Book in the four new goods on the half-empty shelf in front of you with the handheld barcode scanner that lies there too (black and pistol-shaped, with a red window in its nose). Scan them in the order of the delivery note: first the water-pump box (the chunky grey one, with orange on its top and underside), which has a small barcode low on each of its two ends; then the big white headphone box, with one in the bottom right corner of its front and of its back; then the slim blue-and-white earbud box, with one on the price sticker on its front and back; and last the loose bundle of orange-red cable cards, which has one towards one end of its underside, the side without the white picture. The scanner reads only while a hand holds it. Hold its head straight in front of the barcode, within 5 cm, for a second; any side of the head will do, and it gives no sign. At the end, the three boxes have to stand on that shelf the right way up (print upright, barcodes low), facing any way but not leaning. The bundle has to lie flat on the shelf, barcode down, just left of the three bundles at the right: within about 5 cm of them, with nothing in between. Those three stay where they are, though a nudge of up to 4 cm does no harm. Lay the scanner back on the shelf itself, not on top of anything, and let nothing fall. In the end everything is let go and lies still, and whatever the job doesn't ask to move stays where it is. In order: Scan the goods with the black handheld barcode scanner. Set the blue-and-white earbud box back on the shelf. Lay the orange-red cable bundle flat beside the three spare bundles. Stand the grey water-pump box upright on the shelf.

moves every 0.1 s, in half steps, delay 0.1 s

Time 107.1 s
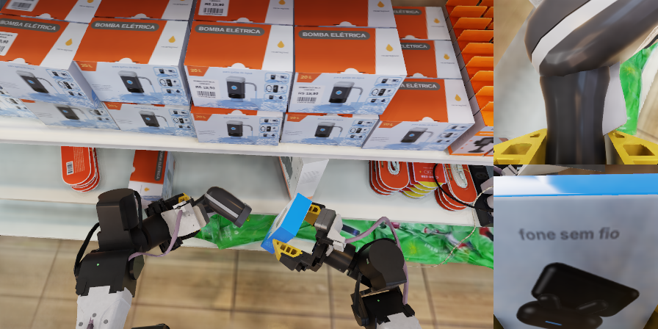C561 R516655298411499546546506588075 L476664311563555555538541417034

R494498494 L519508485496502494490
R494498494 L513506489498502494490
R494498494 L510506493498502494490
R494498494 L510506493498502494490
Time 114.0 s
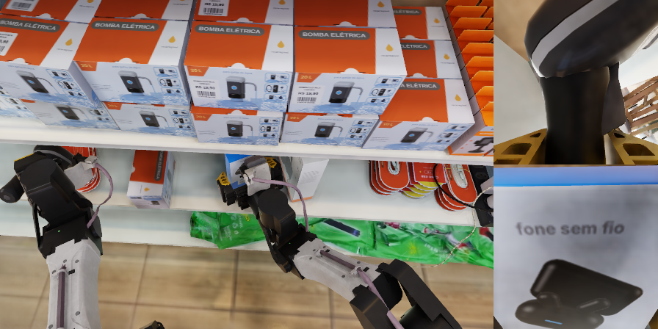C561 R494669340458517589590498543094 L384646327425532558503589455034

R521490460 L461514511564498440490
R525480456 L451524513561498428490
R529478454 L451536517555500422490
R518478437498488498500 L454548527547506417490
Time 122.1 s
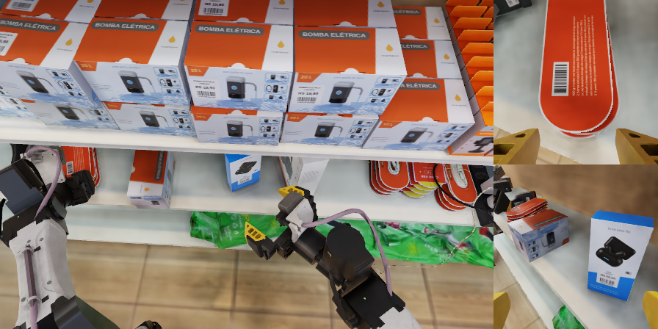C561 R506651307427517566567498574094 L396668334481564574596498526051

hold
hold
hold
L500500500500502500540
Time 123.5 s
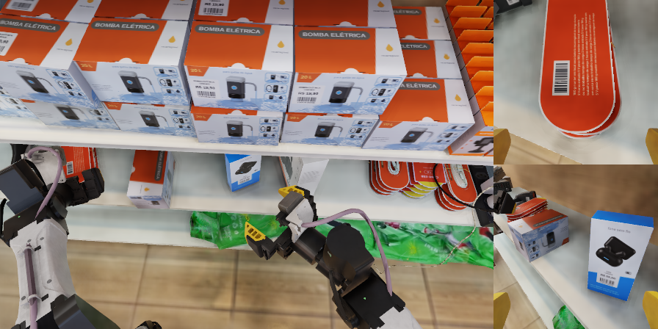C561 R506651307427517566567498574094 L396668334481565574597498526093

L496512524502496502500
L492524537
L493536541
L489542541
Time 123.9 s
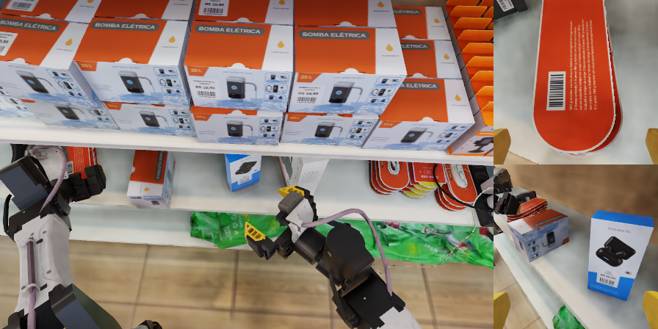C561 R506651307427517566567498574094 L396672339481563575597499525093

L485542541
L482540537500494500500
L484536535498496498500
L488516525
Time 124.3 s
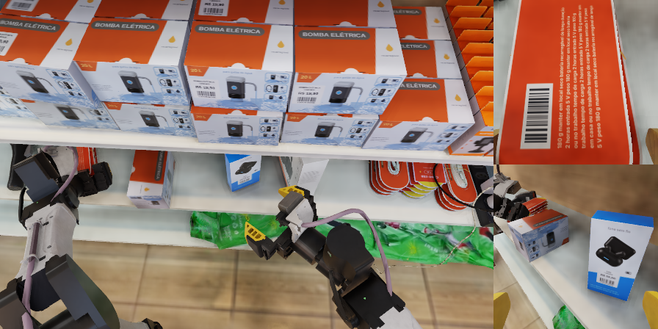C561 R506651307427517566567498574094 L395682345483566574597498525093

L489494519
L487472519506494506500
L487468517508494505500
L489468517508494505500
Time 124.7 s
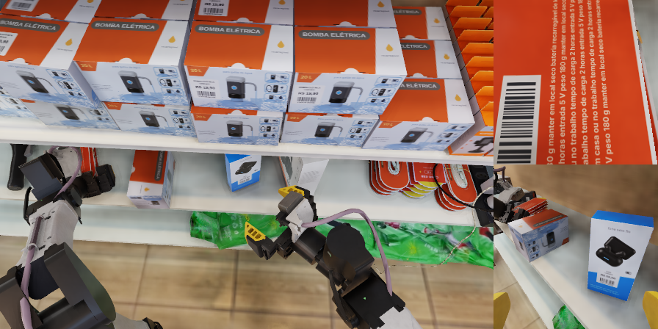C561 R506651307427517566567498574094 L395685345484567572597497525093

L489470515506496506500
L491474511504496506500
L492482507
L496492502
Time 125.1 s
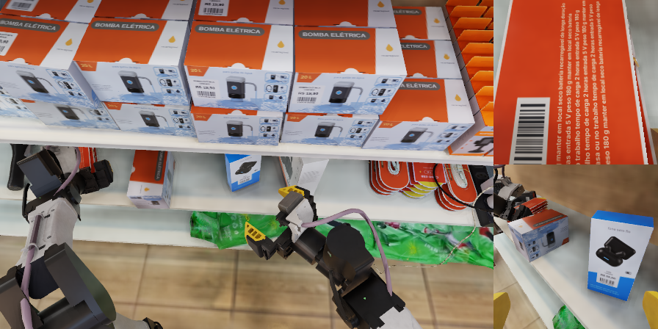C561 R506651307427517566567498574094 L393682347481565573596498527093

L498494500
L500494500
L500494500
L500494502
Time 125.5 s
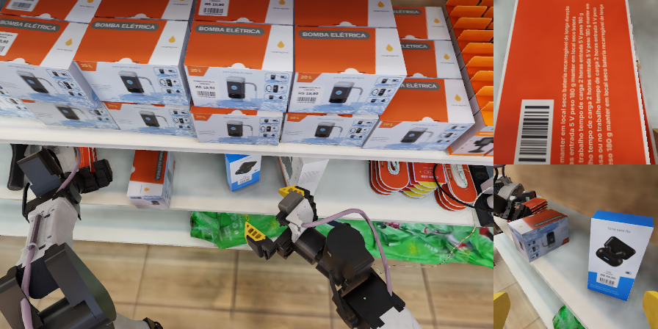C561 R506651307427517566567498574094 L393682347480565573596499527093

L500494502
L502496500
hold
hold
L502498498500500500460
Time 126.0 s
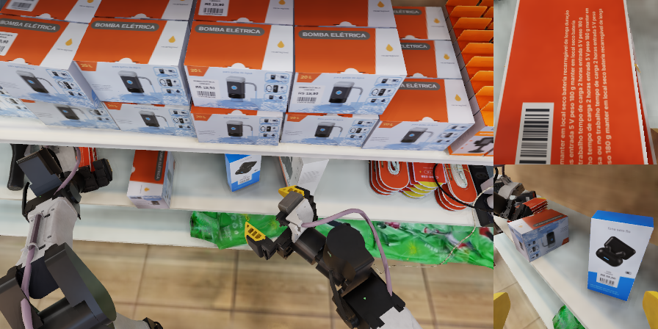C561 R506651307427517566567498574094 L393682347480565573596499527093

L502498498500500500460
L500498498500500500460
L500500498500500500460
L500500498500500500460
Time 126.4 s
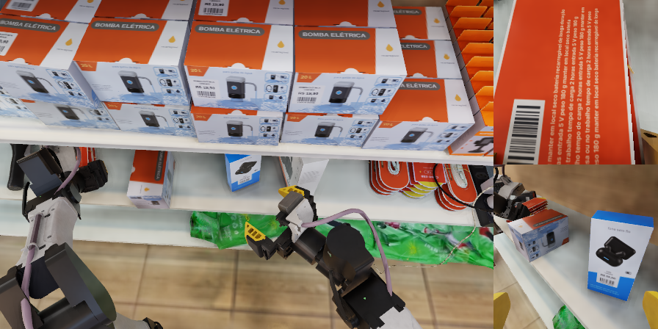C561 R506651307427517566567498574094 L393682347480565573596499527069

L500498498500500500460
R502506494483496511500 L503492490498500498490
R505510486465494522500 L505484482496502496490
R515514477439492540500 L511464479506508496490
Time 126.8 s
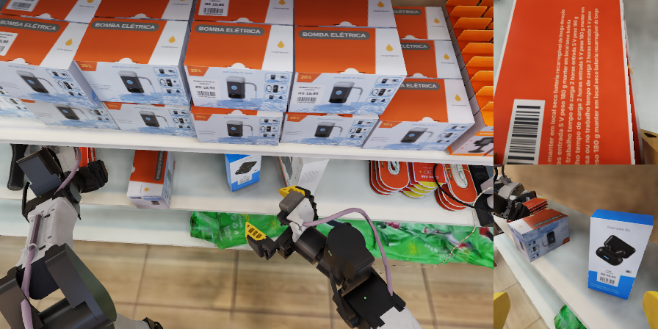C561 R507652306427519565567505574094 L394681346481566572596498527069

R522508470421492555500 L515446483518516497490
R532494468408498568500 L530434464528524494490
R536486464401500575500 L546436441530530492490
R542472463397502577500 L565436426534534494490
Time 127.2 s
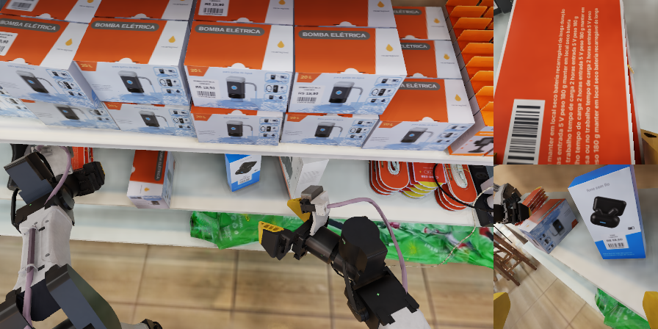C561 R514655304423526558562554557094 L397671340486559580598494521069

R546456465397502579500 L577434423536538496490
R550426473409502576500 L587432426536542502490
R551398479423502575500 L592432432536544506490
R547386483444500564500 L600446441533548512490
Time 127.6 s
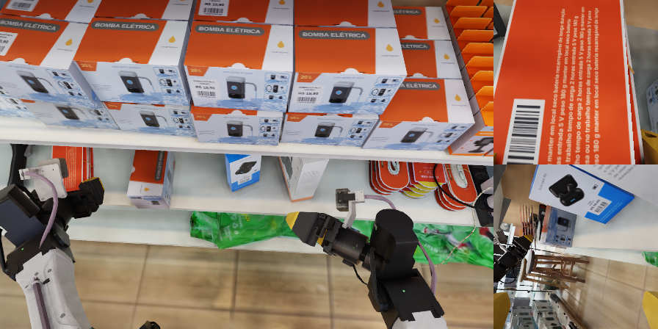C561 R527651304420527553537592510094 L408657327497542591600494506069

R541394481456498555500 L605460449531550516490
R521414479476494536500 L610480463528556522490
R503434478491490523500 L610494469526558526490
R491452481501488512500 L611506477524562532490
